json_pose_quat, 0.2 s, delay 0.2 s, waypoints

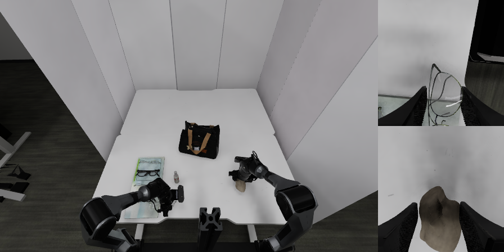R 314 -234 79, 15 -2 -99, -14 -99 0, 52. L 177 155 77, 3 -3 -100, -100 -8 -3, 41. Camera -126 27 973, 69 2 -72, 1 -100 -2
{"right": {"position": [0.314, -0.234, 0.079], "rotation": [0.007, 0.995, -0.072, 0.075], "gripper": 0.052}, "left": {"position": [0.177, 0.155, 0.077], "rotation": [0.001, 0.736, -0.677, 0.022], "gripper": 0.041}}

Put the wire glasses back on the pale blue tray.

{"right": {"position": [0.313, -0.235, 0.079], "rotation": [0.010, 0.995, -0.072, 0.073], "gripper": 0.042}, "left": {"position": [0.168, 0.210, 0.080], "rotation": [0.002, 0.729, -0.684, 0.005], "gripper": 0.034}}
